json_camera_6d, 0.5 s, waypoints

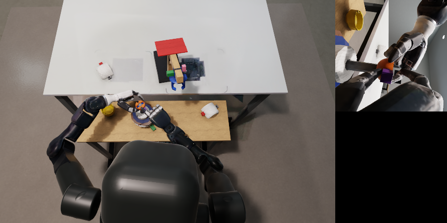R -118 -8 1058, -78 -53 33, -16 -34 -93, 30, tips -1 88 169, 6 140 174, -6 102 117, -26 105 118, -44 107 116. L -132 -30 1071, 79 49 36, 37 -86 35, 46, tips -6 74 182, -5 140 187, 9 98 122, 27 101 123, 45 104 119. Camera 1085, 0 -37 -93
{"right": {"position": [-0.118, -0.008, 1.058], "rotation": [-0.602, 0.778, -0.178, -0.162, -0.338, -0.927], "gripper": 0.030, "thumb": [-0.001, 0.088, 0.169], "index": [0.006, 0.140, 0.174], "middle": [-0.006, 0.102, 0.117], "ring": [-0.026, 0.105, 0.118], "little": [-0.044, 0.107, 0.116]}, "left": {"position": [-0.132, -0.030, 1.071], "rotation": [-0.482, 0.139, 0.865, 0.371, -0.862, 0.345], "gripper": 0.046, "thumb": [-0.006, 0.074, 0.182], "index": [-0.005, 0.140, 0.187], "middle": [0.009, 0.098, 0.122], "ring": [0.027, 0.101, 0.123], "little": [0.045, 0.104, 0.119]}}

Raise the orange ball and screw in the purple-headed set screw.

{"right": {"position": [-0.116, -0.006, 1.060], "rotation": [-0.607, 0.771, -0.190, -0.160, -0.353, -0.922], "gripper": 0.036, "thumb": [-0.001, 0.089, 0.168], "index": [0.006, 0.139, 0.173], "middle": [-0.006, 0.102, 0.117], "ring": [-0.026, 0.105, 0.118], "little": [-0.044, 0.107, 0.116]}, "left": {"position": [-0.131, -0.029, 1.071], "rotation": [-0.480, 0.137, 0.867, 0.371, -0.863, 0.342], "gripper": 0.030, "thumb": [-0.006, 0.072, 0.182], "index": [-0.005, 0.140, 0.187], "middle": [0.009, 0.098, 0.122], "ring": [0.027, 0.101, 0.123], "little": [0.045, 0.104, 0.119]}}
